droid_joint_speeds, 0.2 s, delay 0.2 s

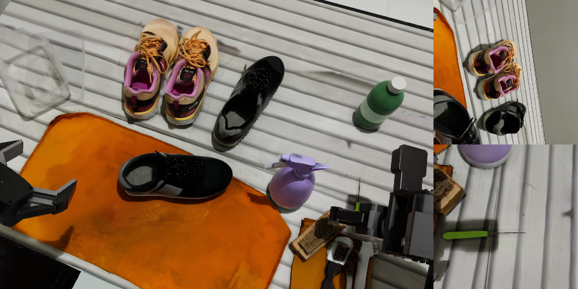R joints -23 -46 33 -102 -123 63 -67, 362 -201 57, 12 17 -98, 12 -98 -16, 107. L joints 53 8 42 -160 20 48 -33, 258 330 210, 80 -20 -57, -26 -97 -2, 107. Camera 163 16 826, 32 11 -94, 33 -94 0

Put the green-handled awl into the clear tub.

[-0.43, -0.01, 0.49, 0.22, -0.41, -0.03, -0.39, 0.00, 0.00, 0.00, 0.00, 0.00, 0.00, 0.00, 0.00, 0.00]
